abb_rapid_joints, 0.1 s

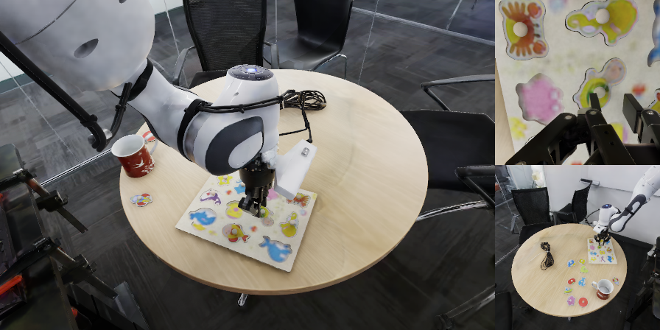R joints -40 64 19 -98 -41 152 -106, 567 -197 42, -3 -1 -100, -92 -38 3, 30. Camera 341 -493 589, 39 56 -73, 75 -65 -9
MoveAbsJ [-39.6,63.6,18.8,-97.6,-41.0,152.3,-106.3], vmax, fine, tool0;
g_MoveTo 30.4;

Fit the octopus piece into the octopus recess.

MoveAbsJ [-39.1,61.5,20.3,-98.9,-39.6,151.7,-102.8], vmax, fine, tool0;
g_MoveTo 30.5;
